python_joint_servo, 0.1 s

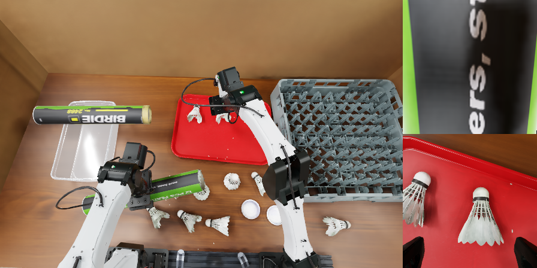R joints 23 141 135 -56 3 6, 544 -23 125, 44 15 -89, 27 -96 -3, 73. L joints -2 75 54 -69 3 -104, 200 228 123, -1 -5 -100, 98 18 -2, 67. Camera 75 54 891, 41 0 -91, 3 -100 1
right.servo_j([0.401, 2.460, 2.352, -0.973, 0.049, 0.112])
right.gripper.move(0.073)
left.servo_j([-0.040, 1.304, 0.935, -1.204, 0.049, -1.811])
left.gripper.move(0.067)

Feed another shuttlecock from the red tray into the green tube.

right.servo_j([0.394, 2.489, 2.311, -0.949, 0.078, 0.136])
left.gripper.move(0.026)
